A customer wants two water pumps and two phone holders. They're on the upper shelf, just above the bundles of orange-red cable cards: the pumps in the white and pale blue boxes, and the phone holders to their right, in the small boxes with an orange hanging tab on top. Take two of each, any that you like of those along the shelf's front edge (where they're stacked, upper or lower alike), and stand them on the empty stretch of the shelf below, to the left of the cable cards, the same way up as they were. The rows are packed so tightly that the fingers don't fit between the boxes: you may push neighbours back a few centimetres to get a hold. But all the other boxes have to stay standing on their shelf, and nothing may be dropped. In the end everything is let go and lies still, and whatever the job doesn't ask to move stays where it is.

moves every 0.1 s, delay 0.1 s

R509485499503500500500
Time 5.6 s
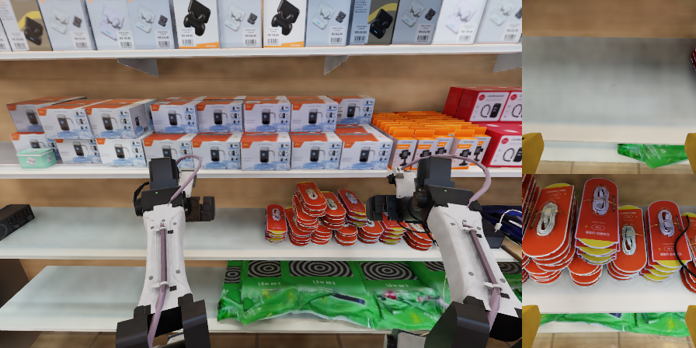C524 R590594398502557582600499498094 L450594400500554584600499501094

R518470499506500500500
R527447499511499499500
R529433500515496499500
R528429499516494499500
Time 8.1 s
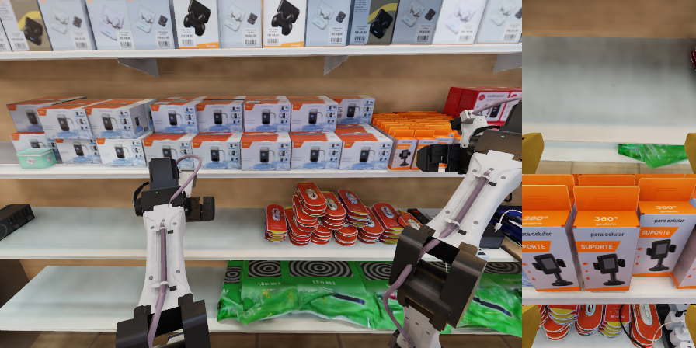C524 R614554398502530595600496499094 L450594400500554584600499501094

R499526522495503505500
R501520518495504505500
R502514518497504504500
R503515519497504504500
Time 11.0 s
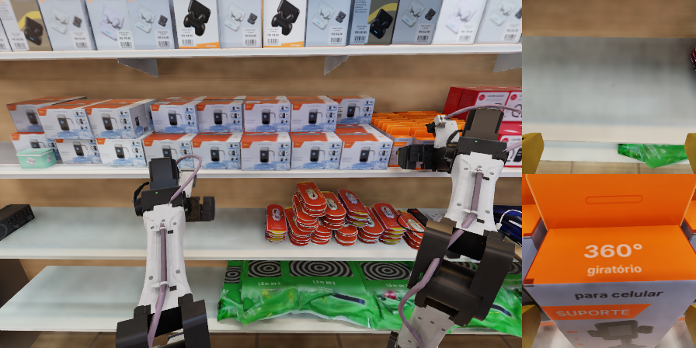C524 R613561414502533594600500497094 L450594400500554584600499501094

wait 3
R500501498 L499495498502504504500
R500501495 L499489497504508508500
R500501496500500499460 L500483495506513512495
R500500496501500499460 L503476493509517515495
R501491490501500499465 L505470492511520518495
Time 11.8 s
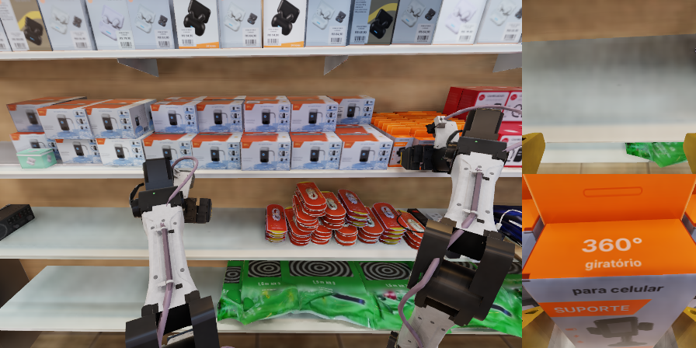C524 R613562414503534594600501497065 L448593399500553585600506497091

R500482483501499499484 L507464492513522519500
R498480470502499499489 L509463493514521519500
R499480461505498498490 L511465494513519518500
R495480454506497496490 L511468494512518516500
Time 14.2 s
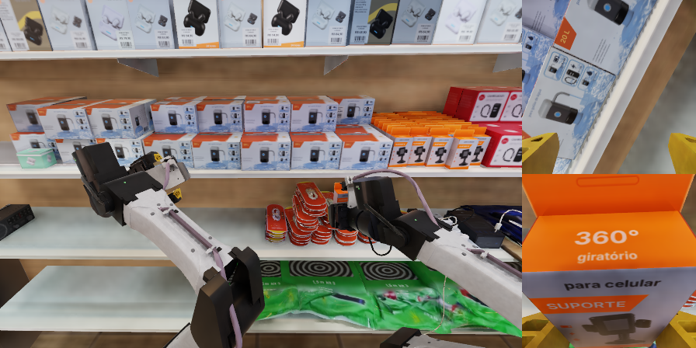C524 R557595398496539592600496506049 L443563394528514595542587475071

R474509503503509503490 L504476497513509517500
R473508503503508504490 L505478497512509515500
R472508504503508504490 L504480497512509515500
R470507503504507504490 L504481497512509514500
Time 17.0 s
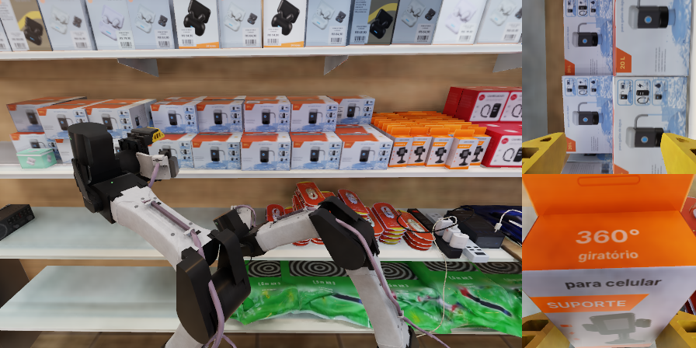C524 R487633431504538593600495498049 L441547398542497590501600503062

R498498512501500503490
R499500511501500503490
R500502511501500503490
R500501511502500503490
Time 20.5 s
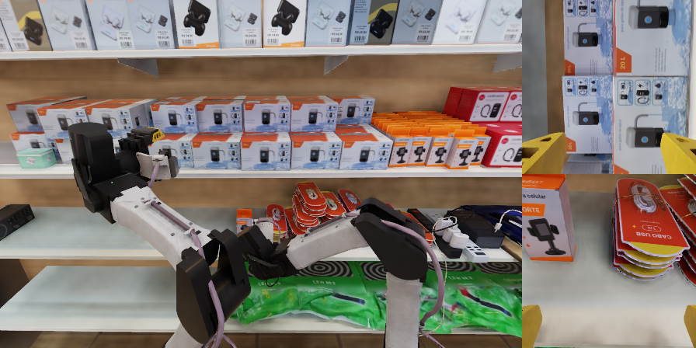C524 R505631410504538593600493499093 L441547398543497590501600503062

R537470481505501505500
R539473483505501503500
R541476486504501502500
R541477489503501502500
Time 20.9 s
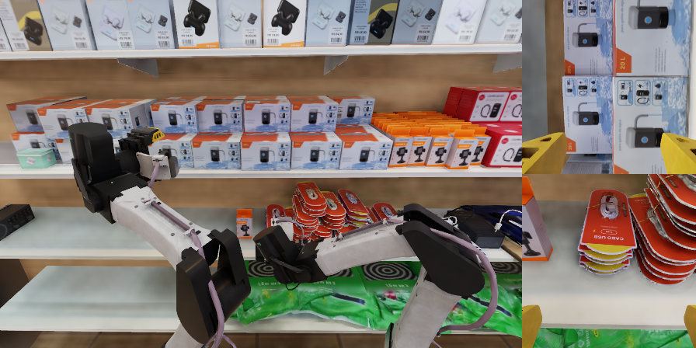C524 R517625403502535594600496499093 L441547398543497590501600503062

R543478493503501502500
R542478494
R541479494
R540479495
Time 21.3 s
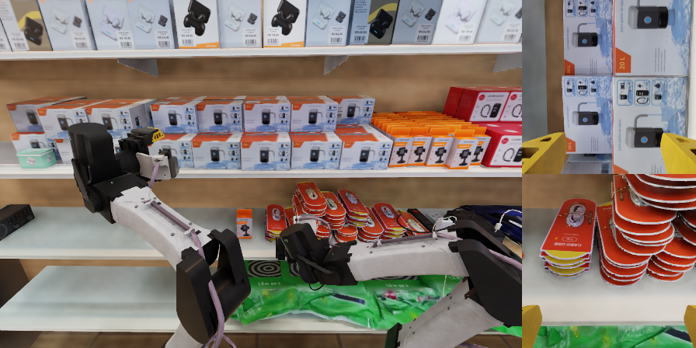C524 R532621400504534594600497497093 L441547398543497590501600503062

R538478496
R537478496
R536477496
R534476496501497501500
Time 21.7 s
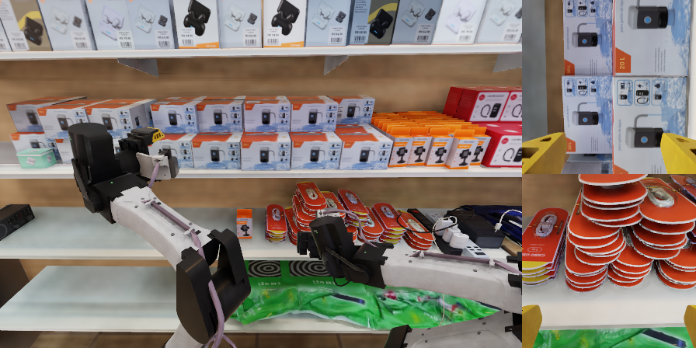C524 R547615399505533594600498495093 L441547398543497590501600503062

R532475496501496501500
R536469497501495501500
R540460498502495502500
R542446499504494503500
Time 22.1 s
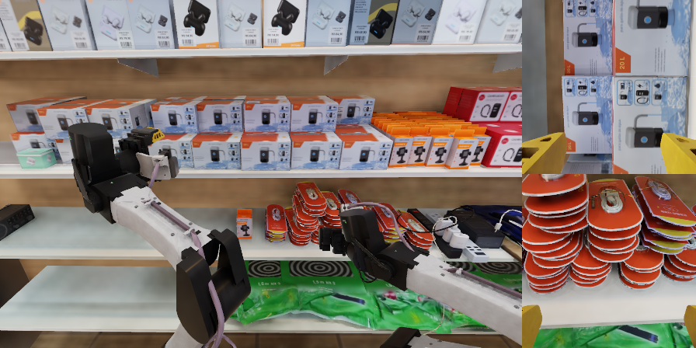C524 R563612398509537592600496492093 L441547398543497590501600503062

R541438499506491503500
R540439498506489502500
R536440497506486501500
R532440499507484501500
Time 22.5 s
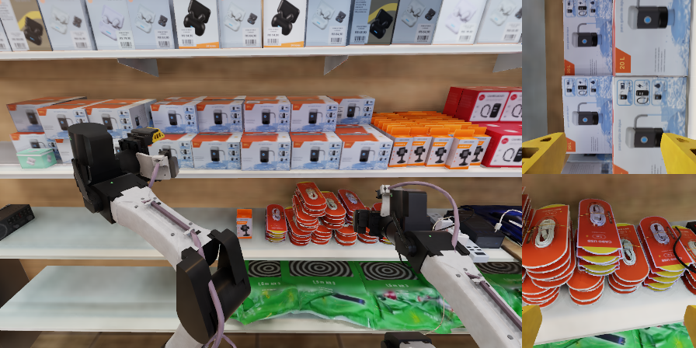C524 R587598397516538591599498483093 L441547398543497590501600503062

R530442501506483500500
R529443501506482499500
R530440501507483498500
R532438501508484496500
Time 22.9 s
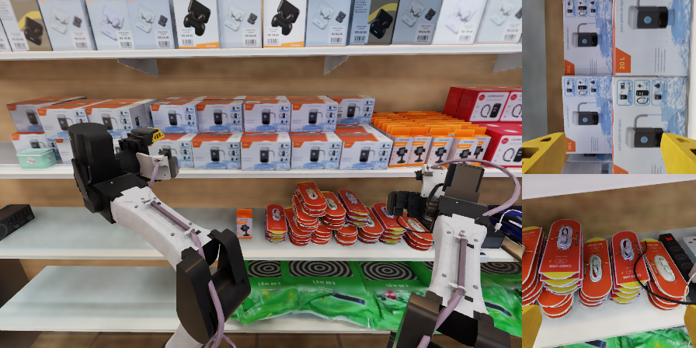C524 R606586397513540591599503485093 L441547398543497590501600503062

R534437501509486495500
R536438501509488494500
R538441501508490494500
R529445500508491493500
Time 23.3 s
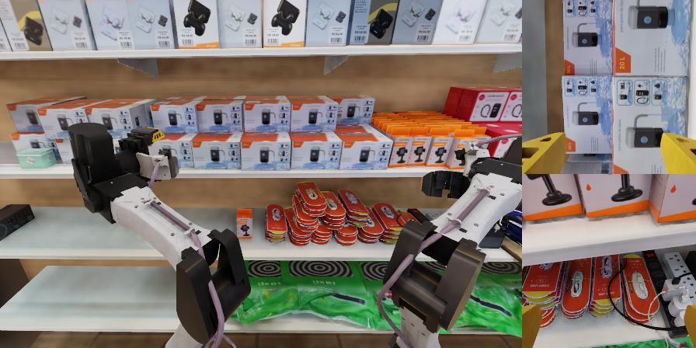C524 R625573397507539592599506490093 L441547398543497590501600503062

R521452500507492492500
R505465499506493493500
R495474499505494493500
R489481498504495495500
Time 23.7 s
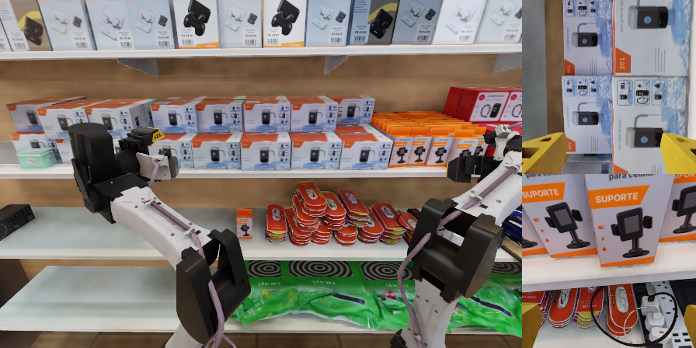C524 R636564398504536593600504494093 L441547398543497590501600503062

R489482498504497495500
R491484499504497496500
R491485498503498497500
R492486498503498497500
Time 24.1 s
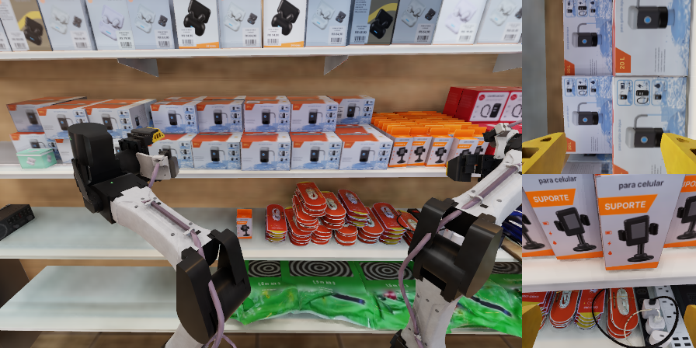C524 R635562398503535594600503496093 L441547398543497590501600503062

R494490499502499498500
R495495499
R496497499
R497497499
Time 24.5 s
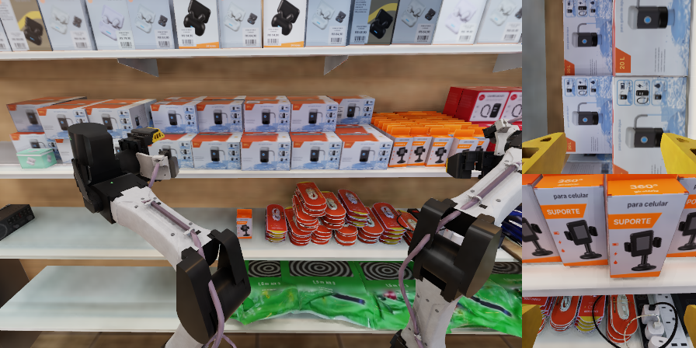C524 R634560397502533594600501497093 L441547398543497590501600503062

R497498499
hold
hold
hold
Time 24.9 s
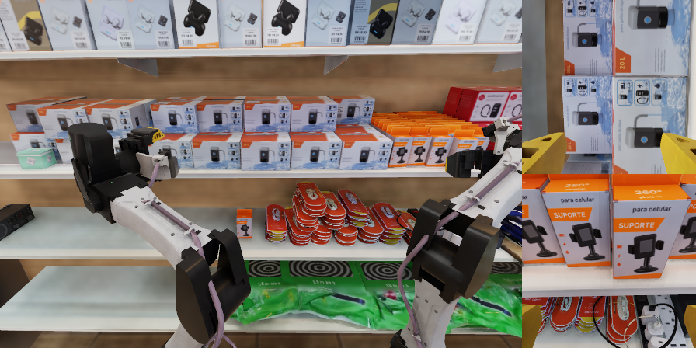C524 R633559397502533594600500497093 L441547398543497590501600503062

hold
R508503513
R515505524
R521509529
R521514525497502504500
R517512523497503504500
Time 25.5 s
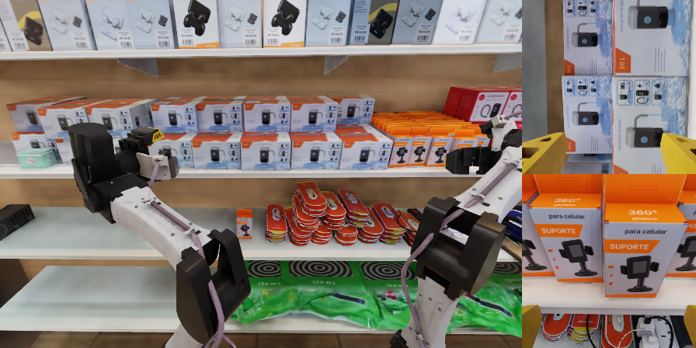C524 R636558403502531595600498499093 L441547398543497590501600503062

R512507522498503502500
R509504521
R509506515498502502500
R509507513498503502500
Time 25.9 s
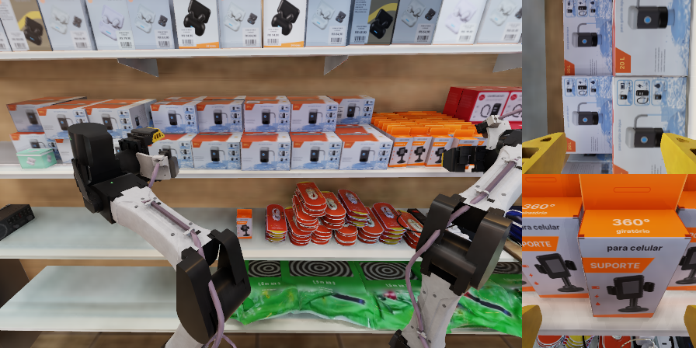C524 R638559408501532595600499499093 L441547398543497590501600503062

R508507513498502502500
R507506514498502502500
R508507515498502502500
R508508515498502501500
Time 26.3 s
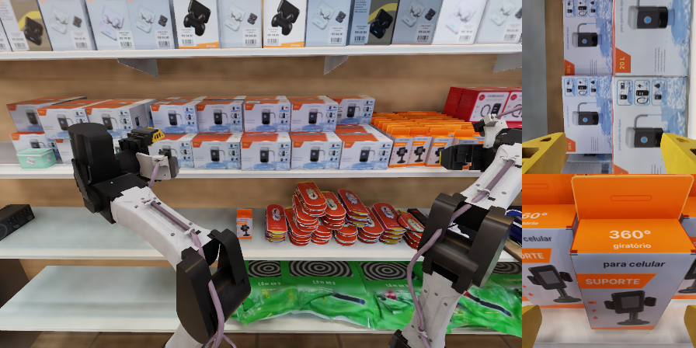C524 R638559411501532595600499499093 L441547398543497590501600503062

R508507512498502501500
R507506510499502501500
R507506509499502501500
R507507508498502502500
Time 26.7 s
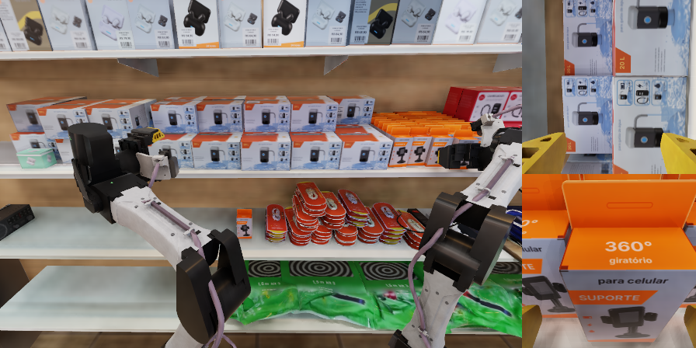C524 R639559413502532595600499499093 L441547398543497590501600503062

R507508507498502502500
R507508507498502502500
R506508507498502502500
R506508506498502502500
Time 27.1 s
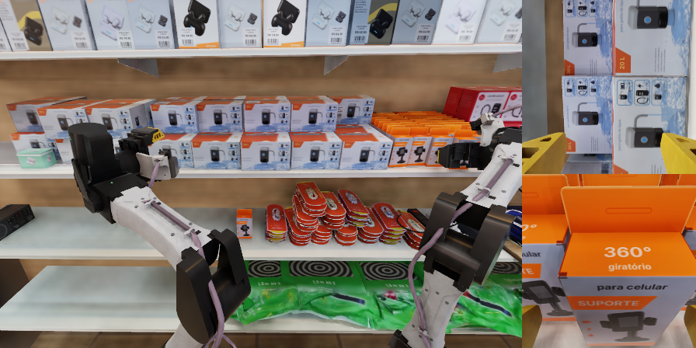C524 R639559413502532595600499498093 L441547398543497590501600503062

R506507505
R505504503
R502502502
hold
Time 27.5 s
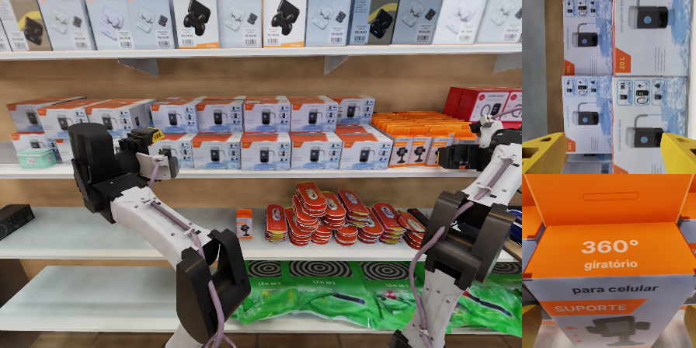C524 R640561415503533594600501497093 L441547398543497590501600503062

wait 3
R499500497
R500500495
R499500495500500500460
R499500495500500500460
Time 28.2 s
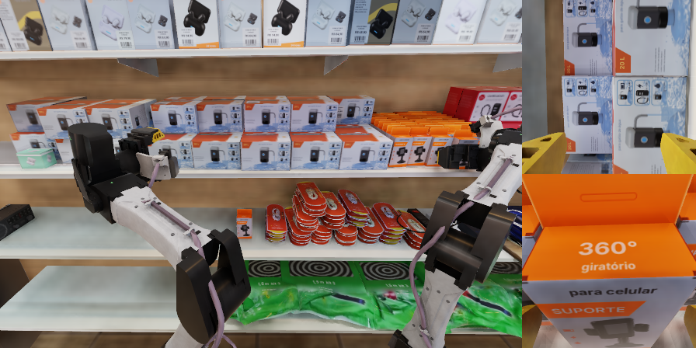C524 R640561415503533594600500496083 L441547398543497590501600503062

R499500496500499500465
R499500496500499500485
R498500496500499500489
R497500497500499500491
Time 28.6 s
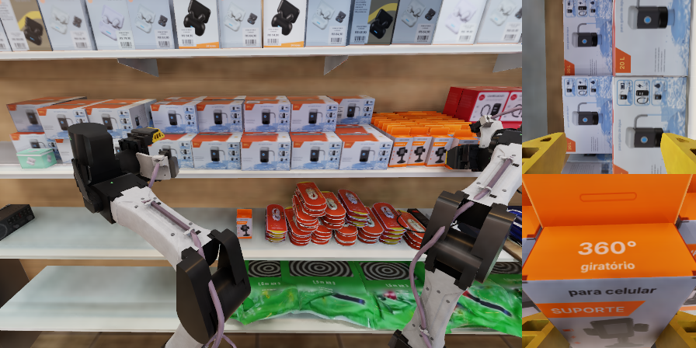C524 R640561415503533594600500497049 L441547398543497590501600503062

R497500497500499500491
R498500497500499500491
R498492491
R499484484
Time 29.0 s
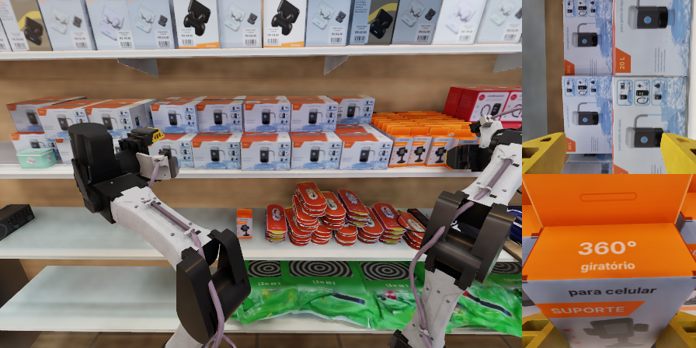C524 R640561414502533594600501498049 L441547398543497590501600503062

R501484473
R503485466503500496490
R502490461503499496490
R487497467503498495490
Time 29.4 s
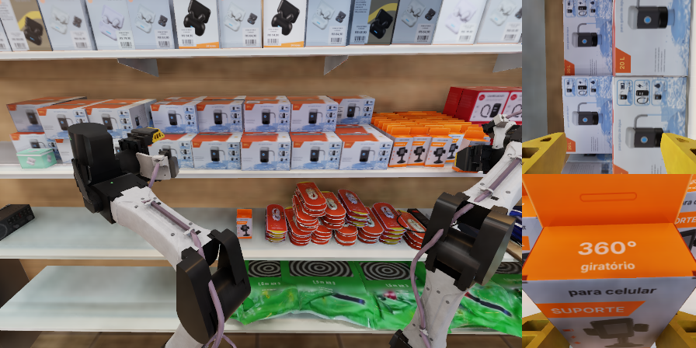C524 R641560404503536593600506495048 L441547398543497590501600503062

R474505475503497493490
R470512483503497495490
R472518490502498496490
R473525497
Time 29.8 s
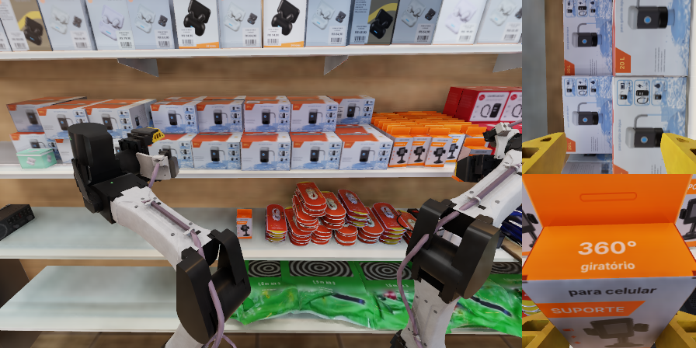C524 R633562396503534594600502497048 L441547398543497590501600503062

R472530501
R469530502498500501490
R469530502497501502490
R470529503497502501490
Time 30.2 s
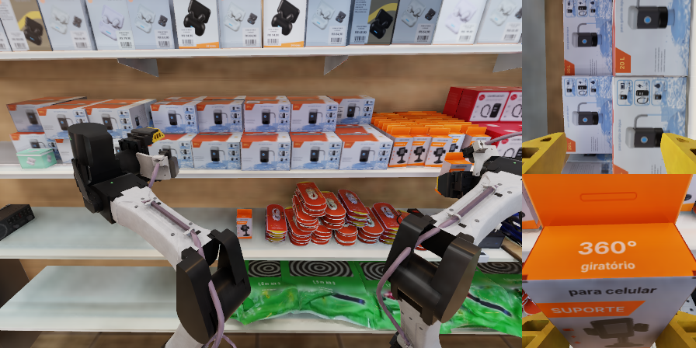C524 R622572395501534594600499499048 L441547398543497590501600503062

R471529503498503501490
R471528503498504502490
R471527502498505503490
R470526503497506503490
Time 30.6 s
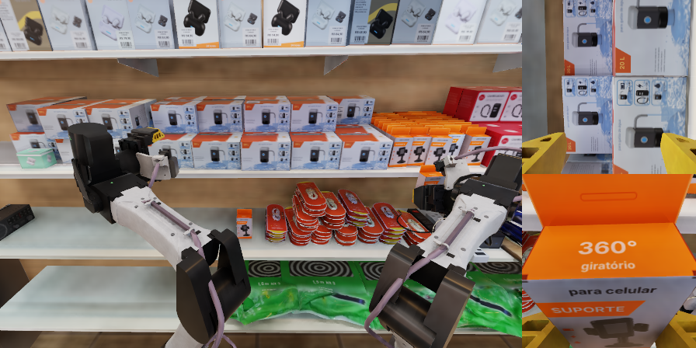C524 R610580396499534594600498502048 L441547398543497590501600503062

R471525503497506503490
R473523503498507502490
R474521503498508502490
R473520503498509502490
